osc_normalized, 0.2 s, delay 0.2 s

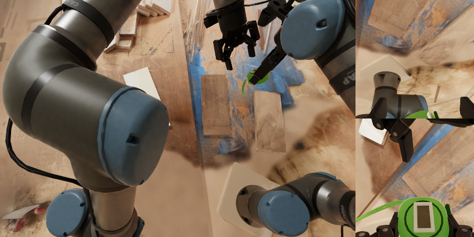R 384 -241 316, -13 21 -97, 72 -65 -24, 58. L 445 -204 297, -53 -39 -75, 54 -84 5, 88. Camera 74 -1 761, 36 1 -93, 1 -100 0

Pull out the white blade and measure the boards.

[0.000, 0.000, 0.000, 0.000, 0.000, 0.000, 0.59, 0.001, 0.003, 0.001, 0.000, -0.007, 0.003, -1.00]
